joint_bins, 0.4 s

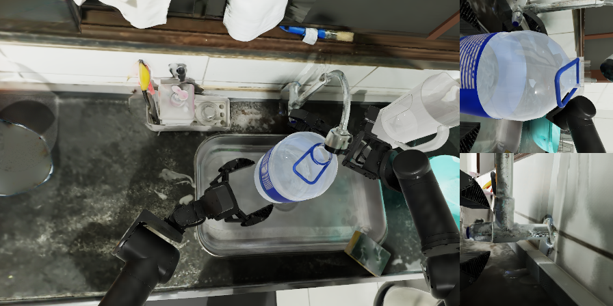R joints -44 -23 27 -32 -82 52 35, 604 -142 74, 55 80 -24, -3 -27 -96, 55. L joints -10 28 -38 -91 18 -1 -35, 422 -45 90, 35 -91 -21, -94 -35 -1, 105. Camera 297 203 865, 25 -20 -95, -5 -98 19

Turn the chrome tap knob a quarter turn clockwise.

160 102 104 68 96 145 91 136 128 128 128 128 128 128 128 255
